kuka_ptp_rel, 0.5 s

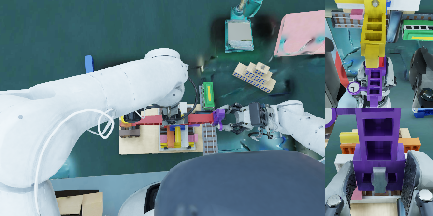R joints -36 -39 -2 -65 -72 -42 -67, 362 -142 155, 6 100 2, 100 -6 -1, 43. L joints -45 -89 49 -94 156 27 37, 371 7 256, -5 -10 -99, 100 -1 -5, 63. Camera 170 52 1050, 26 -2 -97, -7 -100 0

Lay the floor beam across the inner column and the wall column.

R: GRIP(0.0)
L: PTP_REL {A1 5.81, A2 16.47, A3 4.89, A4 4.00, A5 0.82, A6 15.15, A7 -6.70}
L: GRIP(66.3)
